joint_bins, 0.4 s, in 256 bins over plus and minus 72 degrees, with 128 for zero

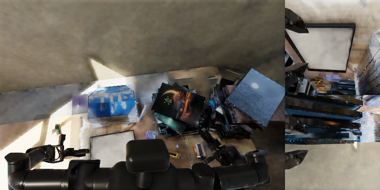R joints 129 -101 -61 -80 30 -10 -77, 339 -402 221, 82 58 1, -1 0 100, 40. L joints -5 90 -59 -86 101 30 -46, 187 399 108, 14 -73 -67, 13 -65 75, 75. Camera -12 12 1349, 48 0 -88, 1 -100 1

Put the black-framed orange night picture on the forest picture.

129 145 128 109 127 135 130 154 128 128 128 128 128 128 128 189
